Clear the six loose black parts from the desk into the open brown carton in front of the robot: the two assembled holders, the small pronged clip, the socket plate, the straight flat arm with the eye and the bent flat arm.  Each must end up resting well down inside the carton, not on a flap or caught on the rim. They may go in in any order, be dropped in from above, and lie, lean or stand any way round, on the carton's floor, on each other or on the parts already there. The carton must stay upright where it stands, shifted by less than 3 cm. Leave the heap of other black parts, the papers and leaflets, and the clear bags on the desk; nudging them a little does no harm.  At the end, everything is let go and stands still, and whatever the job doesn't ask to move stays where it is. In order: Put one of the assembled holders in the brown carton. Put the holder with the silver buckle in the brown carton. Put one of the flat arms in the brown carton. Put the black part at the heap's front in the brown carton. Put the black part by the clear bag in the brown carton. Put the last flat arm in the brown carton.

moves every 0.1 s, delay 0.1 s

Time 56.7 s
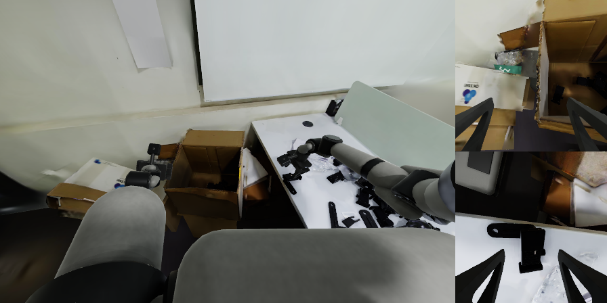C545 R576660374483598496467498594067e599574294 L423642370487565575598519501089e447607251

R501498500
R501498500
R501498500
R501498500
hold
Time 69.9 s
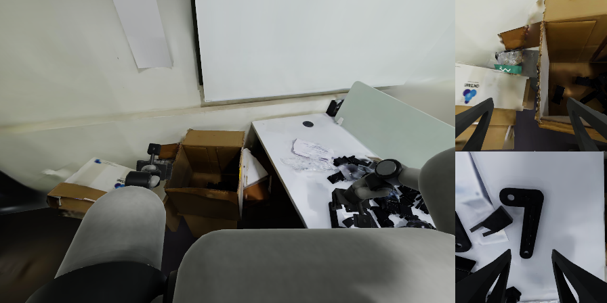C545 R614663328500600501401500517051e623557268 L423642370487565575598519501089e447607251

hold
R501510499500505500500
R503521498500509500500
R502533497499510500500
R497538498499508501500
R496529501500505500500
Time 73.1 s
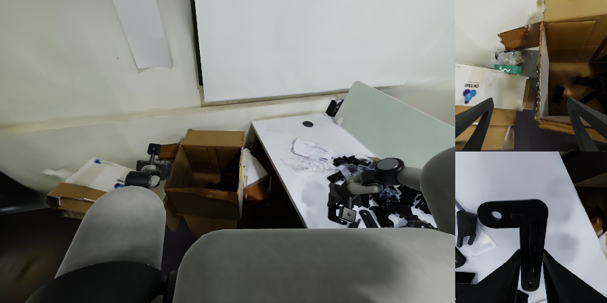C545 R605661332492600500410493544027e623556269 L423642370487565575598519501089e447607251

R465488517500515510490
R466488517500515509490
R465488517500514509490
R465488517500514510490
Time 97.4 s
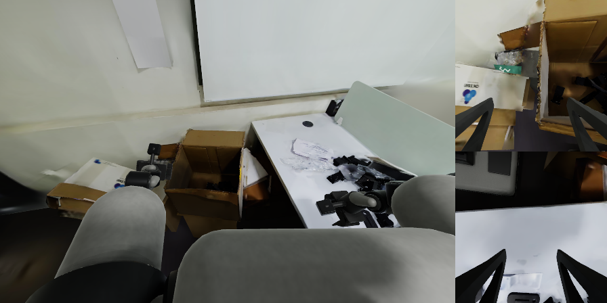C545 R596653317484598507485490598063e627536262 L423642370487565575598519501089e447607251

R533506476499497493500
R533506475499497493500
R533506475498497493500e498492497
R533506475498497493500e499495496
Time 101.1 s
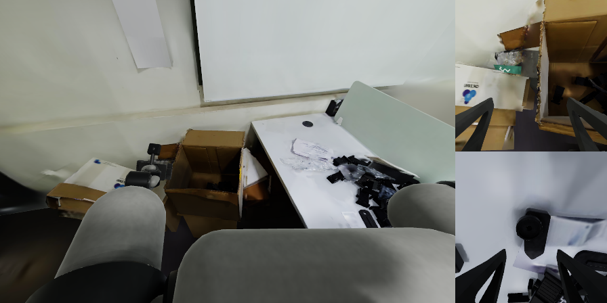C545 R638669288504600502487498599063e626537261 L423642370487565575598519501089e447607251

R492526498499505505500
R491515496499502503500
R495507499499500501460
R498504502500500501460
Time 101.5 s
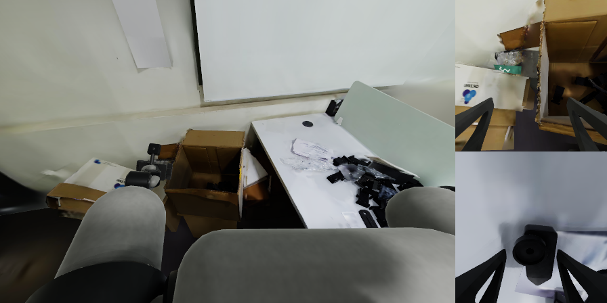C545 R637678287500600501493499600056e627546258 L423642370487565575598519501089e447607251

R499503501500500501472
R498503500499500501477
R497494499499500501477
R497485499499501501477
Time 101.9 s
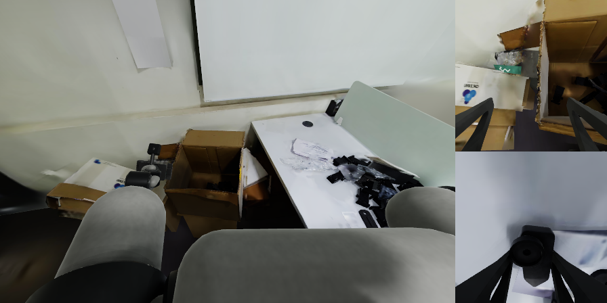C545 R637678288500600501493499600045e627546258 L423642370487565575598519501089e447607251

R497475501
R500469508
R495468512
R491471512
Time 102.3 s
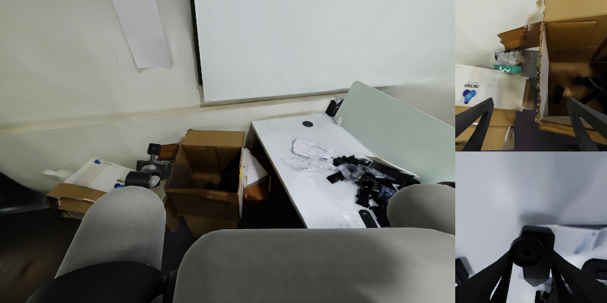C545 R635669287499600499493501600045e627538260 L423642370487565575598519501089e447607251

R493483509
R500493505
R501498501
hold
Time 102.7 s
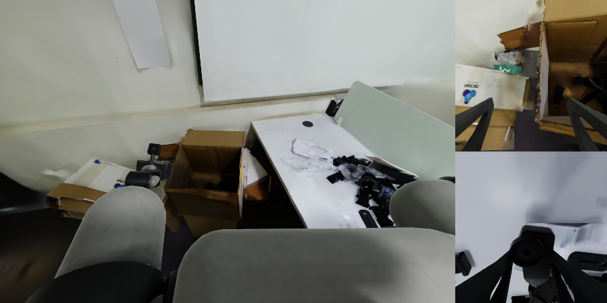C545 R633663290499600500493500600045e626532262 L423642370487565575598519501089e447607251

hold
hold
hold
R491498506501501501490
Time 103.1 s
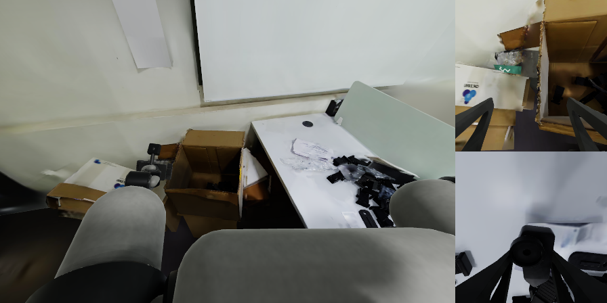C545 R633663290499600500493500600045e626531262 L423642370487565575598519501089e447607251

R483496512502502503490
R474493518502504505490
R471492521503505505490
R469492522503504505490
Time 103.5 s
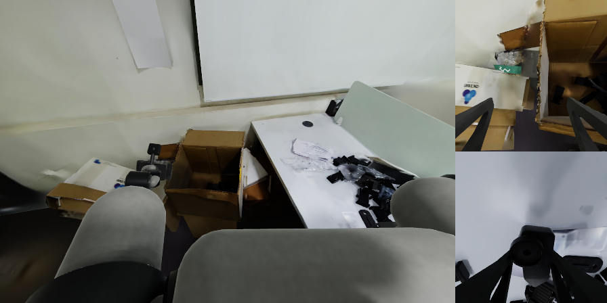C545 R627661294495600503498497600045e625531261 L423642370487565575598519501089e447607251

R467493521502504506490
R467493521502505506490
R468493522502505506490
R468492523502504506490
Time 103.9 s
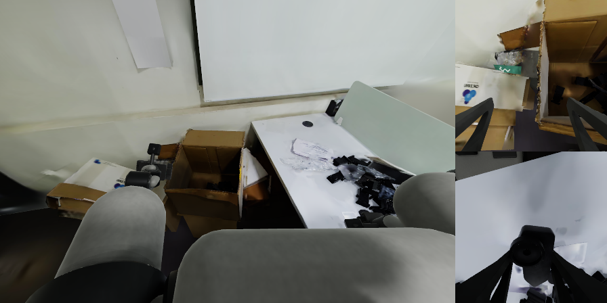C545 R615658301488599506505494600045e626530261 L423642370487565575598519501089e447607251

R468492524503504506490
R467492523503504506490
R467493522502504506490
R466492522502505506490
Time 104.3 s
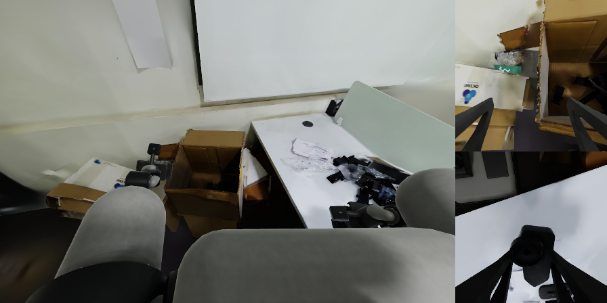C545 R603656310482598510513492599045e626533261 L423642370487565575598519501089e447607251

R466492523503505506490
R466493523503504507490
R466493523503504507490
R466493522502504506490
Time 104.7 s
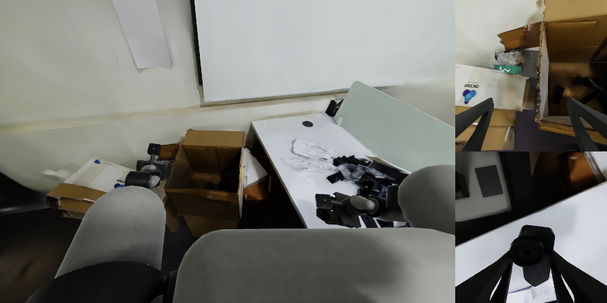C545 R590653318475596515521490597045e627538261 L423642370487565575598519501089e447607251

R465493522502504506490
R465493523503504507490
R465494523503504507490
R465494523503504507490
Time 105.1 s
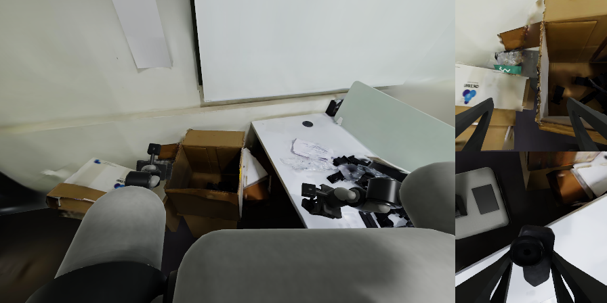C545 R578651326469593520528489595045e627546261 L423642370487565575598519501089e447607251

R464493523503504507490e494522509
R465493522503505506490e493521511
R468492527504505505490
R467491530505505506490
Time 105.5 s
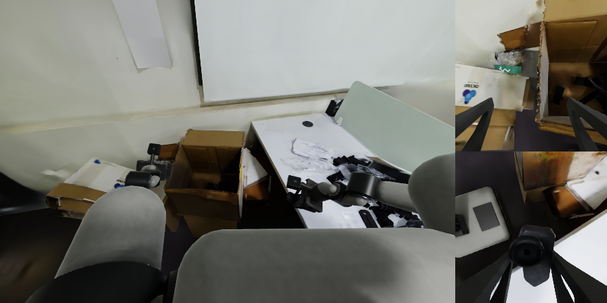C545 R565650333463590523535490593045e625556264 L423642370487565575598519501089e447607251

R467493526504505507490
R467494524503505506490
R468494525503505506490
R466492526504505506490
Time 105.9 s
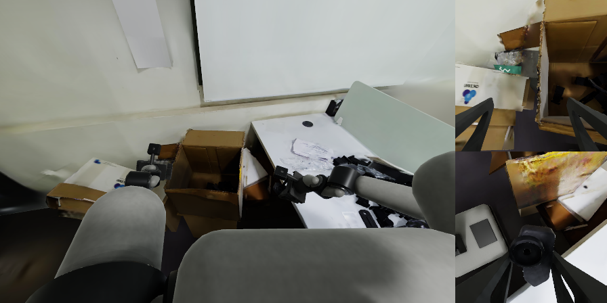C545 R553648342458586529542490590045e620567267 L423642370487565575598519501089e447607251

R467493525504505506490
R466494525504505506490e482523514
R468494524504505506490
R467494523503505506490
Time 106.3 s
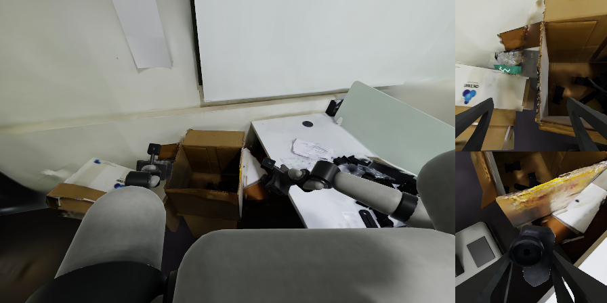C545 R541647351454581536549489586045e613577272 L423642370487565575598519501089e447607251

R466494523503505506490
R466495524503505506490
R466494524504505506490
R467494524504505506490
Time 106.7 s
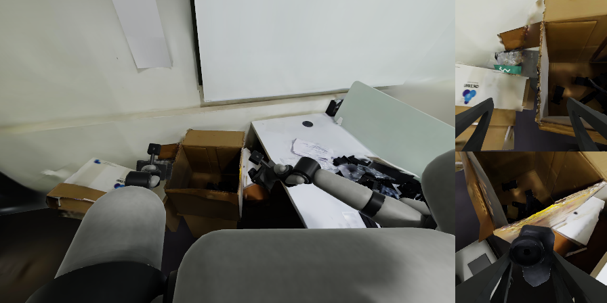C545 R528646359451576542556491582045e604586276 L423642370487565575598519501089e447607251

R467495523503505506490
R468495523503505506490
R468495524504506506490
R468494524504506506490
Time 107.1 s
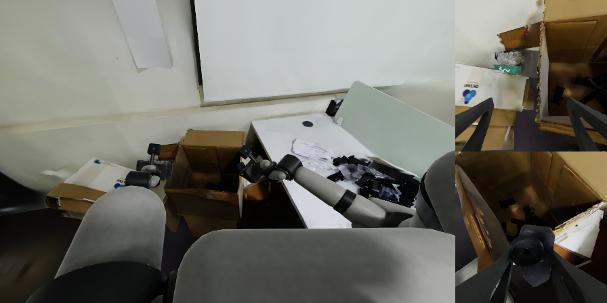C545 R516646367448571547562493578045e593592280 L423642370487565575598519501089e447607251

R466494523503505506490
R466494524504505506490
R467493525504505507490
R467492525504506507490
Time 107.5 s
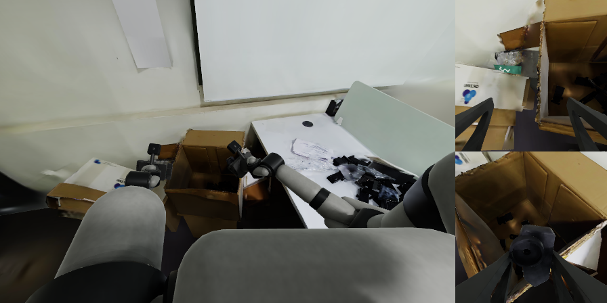C545 R503646375447566553568496573045e581597284 L423642370487565575598519501089e447607251

R469493522504505506490
R472494518503504505490
R479495515502504504490
R483494514502503504528
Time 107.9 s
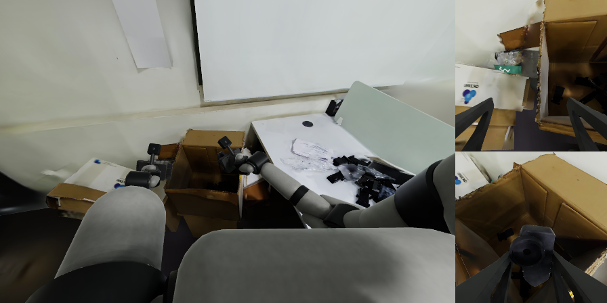C545 R492645382446561558572498569045e569598288 L423642370487565575598519501089e447607251

R486494512502503503528
R489495510502502502523
R490495509502502502505
R492496507502502502500
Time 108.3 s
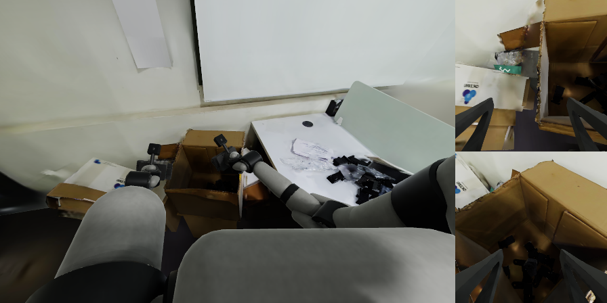C545 R487645386446559560574500567072e563598290 L423642370487565575598519501089e447607251

R493496507502502502500
R494496507502502502500
R494497507
R495497506
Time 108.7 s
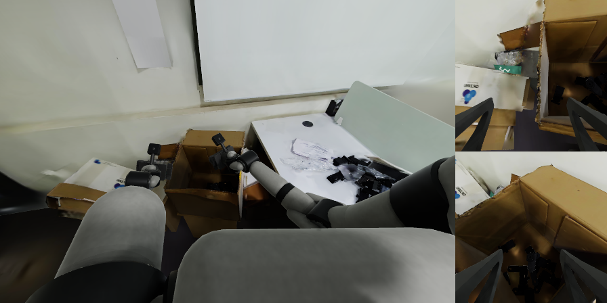C545 R485644387446557562575501566072e561598290 L423642370487565575598519501089e447607251

R497497504
R499496504
R500496504
R500496503
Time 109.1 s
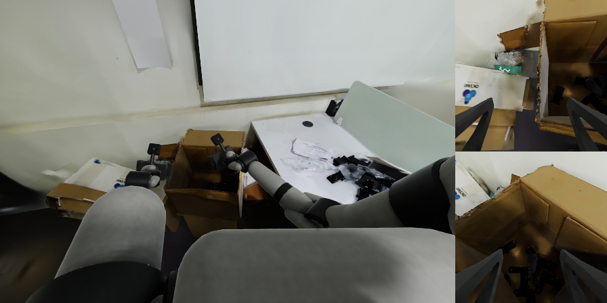C545 R484644388446557562576501565072e559597291 L423642370487565575598519501089e447607251

R500497502
R500498502
R500498501
hold
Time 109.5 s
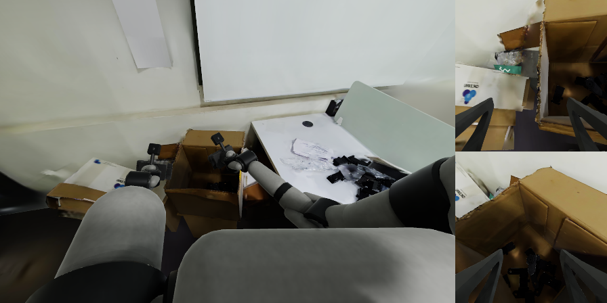C545 R484644388446556563576501565072e559598291 L423642370487565575598519501089e447607251

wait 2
R509502496499501500500
R517502492498502499500
R528505487496504499500
R535511482494504498500
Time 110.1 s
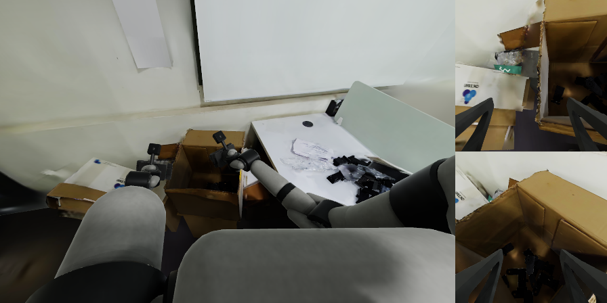C545 R487641388447555564577501563072e562598289 L423642370487565575598519501089e447607251

R537511483493504498500
R536508484494504498460
R535506484495504498460
R534508482494504498462e516509480
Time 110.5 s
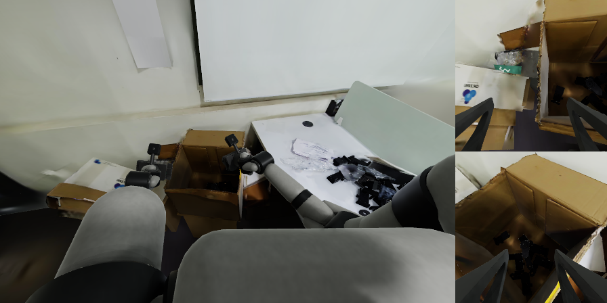C545 R501643382452561563581503559048e571601283 L423642370487565575598519501089e447607251

R536509482494504498482e514509478
R534508481494504498500
R531508481494503499500
R531507482494503499500
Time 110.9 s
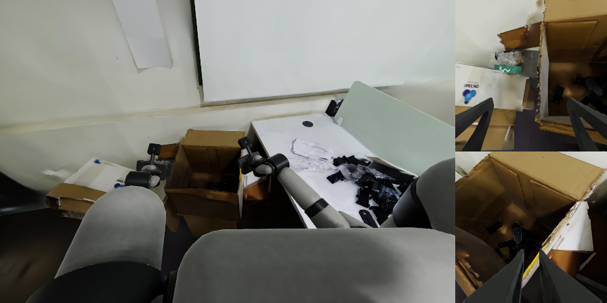C545 R515644377458566562585504553019e578604276 L423642370487565575598519501089e447607251

R534507482494504498500
R534507482494504498500
R533507481494504499500
R533507481494504498500e508504480
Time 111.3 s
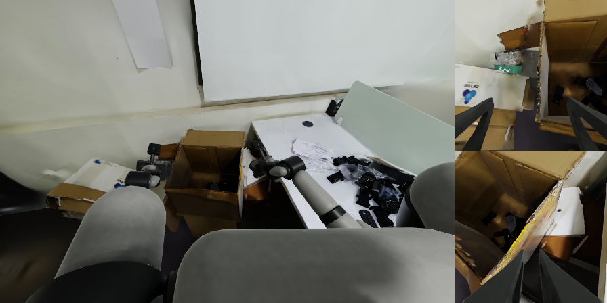C545 R529645372462571560588506547019e584605270 L423642370487565575598519501089e447607251

R533507482494503498500e507504481
R530507481494503499500
R531507480494503499500
R529506480494503500500
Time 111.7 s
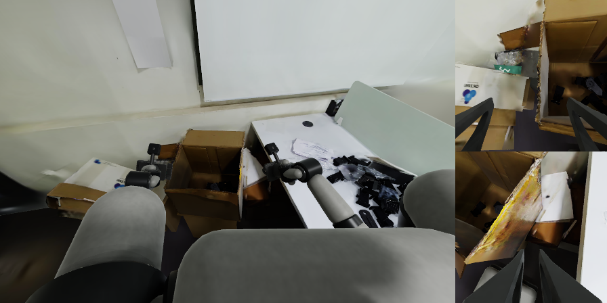C545 R544647366469575558591506541019e587606263 L423642370487565575598519501089e447607251

R529506481493503500500
R529506481493502499500
R528505481494502499500
R529506481494503500500
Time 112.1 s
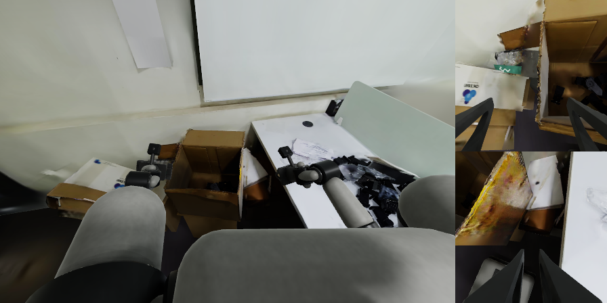C545 R557648361474580555594506535019e592605258 L423642370487565575598519501089e447607251

R529506480494503500500
R529506481494502500500
R528506481494502500500
R529506481494503500500
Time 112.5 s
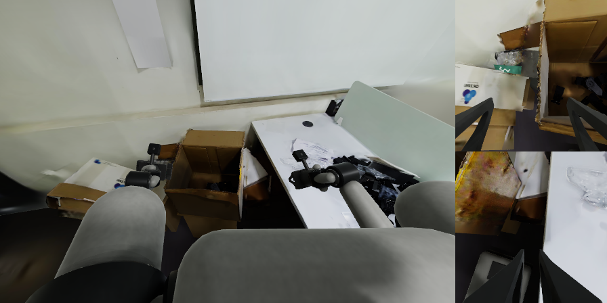C545 R571649355479583551595507529019e596604253 L423642370487565575598519501089e447607251

R527505481494503500500
R528506481494503500500e515490490
R528506481494503500500e517488491
R532506482494503498500
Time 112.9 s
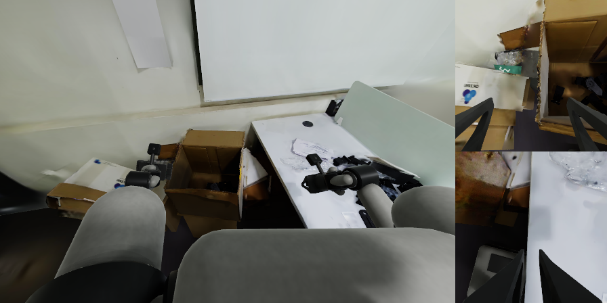C545 R583650349481587546597508524019e600601249 L423642370487565575598519501089e447607251

R533506483494503498500
R531506482494503499500
R529507481494503500500
R528508480493504500500
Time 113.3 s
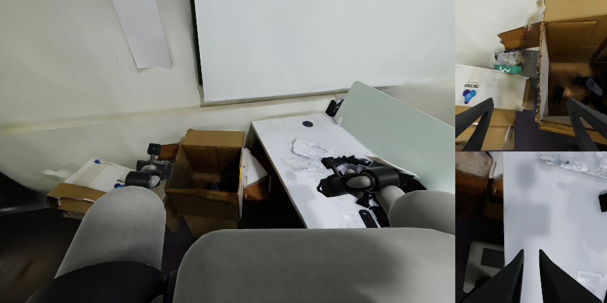C545 R598651344488590543598505517019e605598245 L423642370487565575598519501089e447607251

R529509480493504500500
R528507482494503500500e514486494
R529507482494503500500e515484495
R532507483494503499500
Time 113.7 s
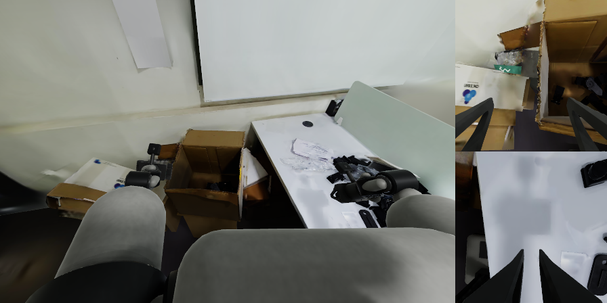C545 R610653338491593536599506511019e609594243 L423642370487565575598519501089e447607251

R532507484495504499500
R528507484495503500500
R528508484495503501500
R530508484495504500500
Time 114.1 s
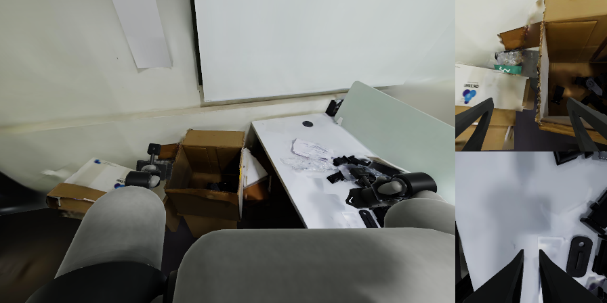C545 R624656332495595530600503505019e613589242 L423642370487565575598519501089e447607251

R530508485495504499500
R529508485495503500500
R528507486495503500500
R518505491497502500500
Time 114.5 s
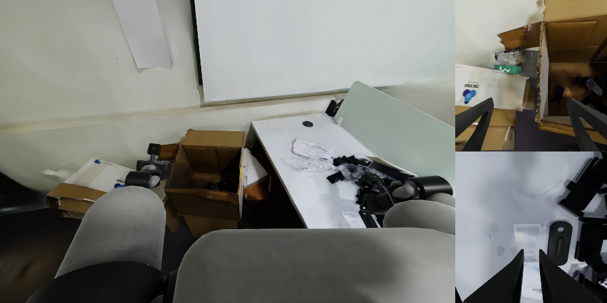C545 R637659326498597524600502499019e616586242 L423642370487565575598519501089e447607251

R513504494498501500500
R513503494498501500500
R514504492497502500500
R509503495
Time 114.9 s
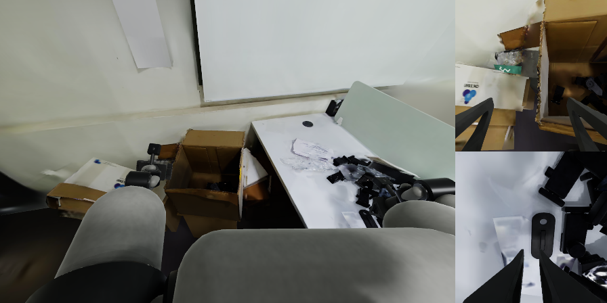C545 R644661323501598521600500495019e617584243 L423642370487565575598519501089e447607251

R507502497
R506502497499500500500
R506502496
R505503496498501501500
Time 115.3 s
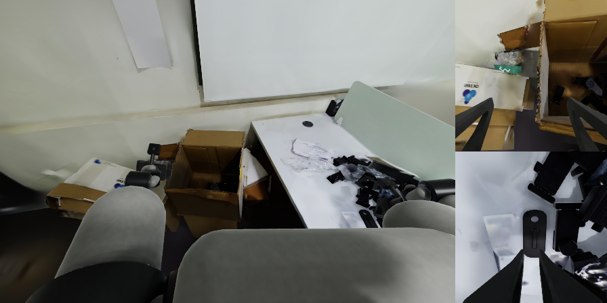C545 R648661322501598520600500494019e618582244 L423642370487565575598519501089e447607251

R505502497
R504501497
R502500499
hold
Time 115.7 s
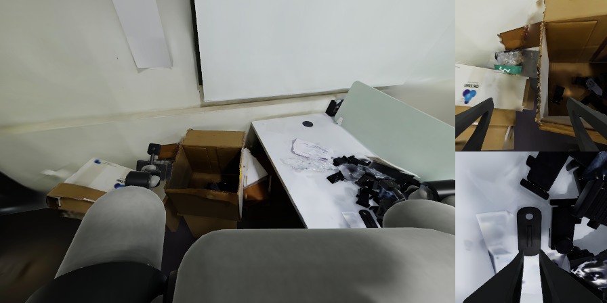C545 R650662321501598518600500493019e619582244 L423642370487565575598519501089e447607251

hold
hold
hold
hold
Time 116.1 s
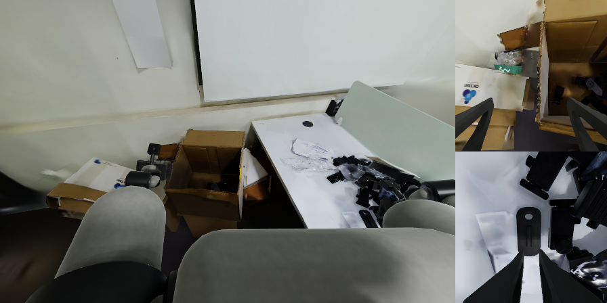C545 R650662321501598519600500493019e619582244 L423642370487565575598519501089e447607251

hold
R498510501499500500512
R496520503499501500512
R496528503500501500507
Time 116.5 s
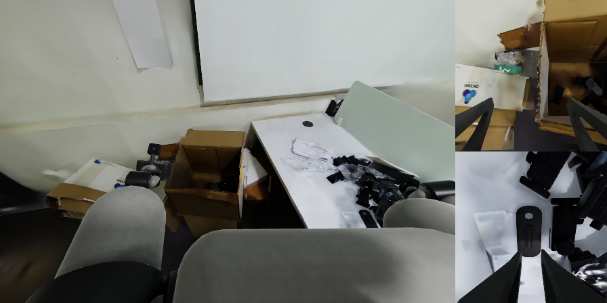C545 R649665320500599517600501494026e619582246 L423642370487565575598519501089e447607251

R500531504
R501521503
R500509504
R500504505
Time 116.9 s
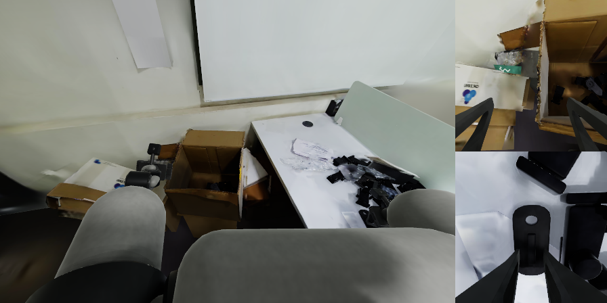C545 R649676321500599517600501493030e617585249 L423642370487565575598519501089e447607251

R499506500
R498506499
R497505499500500500470
R497504499500500500470
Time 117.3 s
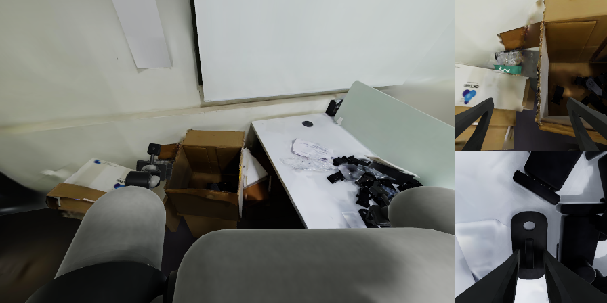C545 R650676322501598518600500493023e616585251 L423642370487565575598519501089e447607251

R496504498500501500484
R496504497500501500492
R496504497499501500492
R496505496499500501492
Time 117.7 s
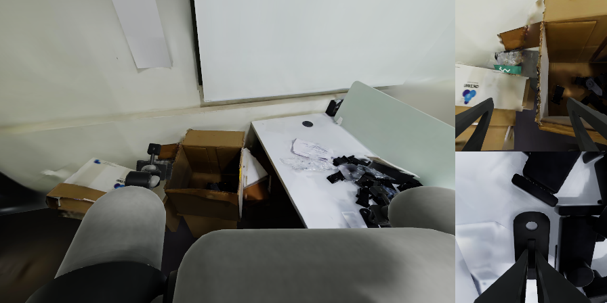C545 R650676323502598519600500493009e616585250 L423642370487565575598519501089e447607251

R496496497
R496487496
R495478496
R498470501
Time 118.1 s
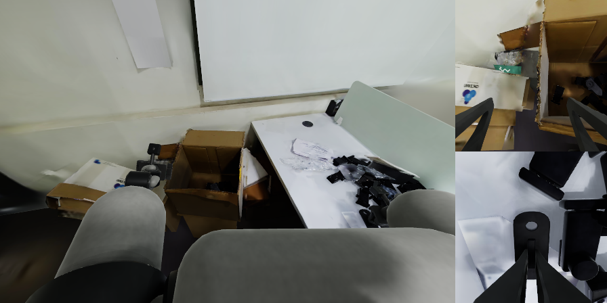C545 R648673321500598518600501493009e617585248 L423642370487565575598519501089e447607251

R493471504
R489473504
R492486500
R498496499
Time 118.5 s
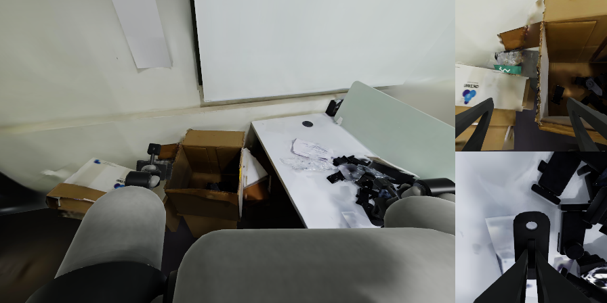C545 R645662323500598519600501493009e618583246 L423642370487565575598519501089e447607251

R501499498
R501499498
R501499498
hold
hold
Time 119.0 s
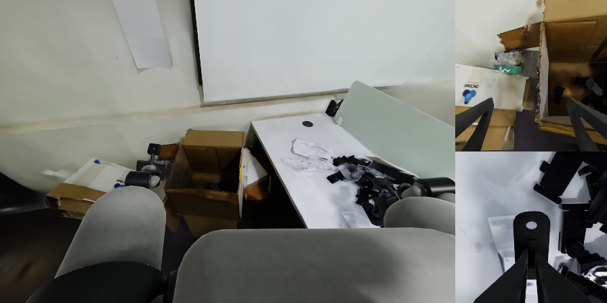C545 R645662323500598518600501493009e618583245 L423642370487565575598519501089e447607251

hold
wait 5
R491498504501499500492
R482497508502498500492
R470495513503496501492
